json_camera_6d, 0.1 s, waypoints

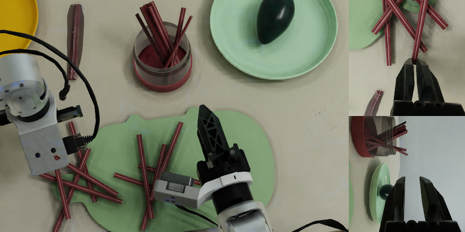R 39 0 778, -29 -89 36, -3 -36 -93, 18. L -181 28 853, 2 41 91, -95 30 -11, 5. Camera 833, -2 -36 -93
{"right": {"position": [0.039, 0.000, 0.778], "rotation": [-0.957, 0.277, -0.082, -0.026, -0.365, -0.931], "gripper": 0.018}, "left": {"position": [-0.181, 0.028, 0.853], "rotation": [0.321, 0.861, -0.396, -0.947, 0.301, -0.113], "gripper": 0.005}}

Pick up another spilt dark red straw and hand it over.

{"right": {"position": [0.038, 0.001, 0.778], "rotation": [-0.958, 0.275, -0.081, -0.027, -0.367, -0.930], "gripper": 0.019}, "left": {"position": [-0.162, 0.017, 0.825], "rotation": [0.421, 0.836, -0.353, -0.907, 0.383, -0.174], "gripper": 0.000}}
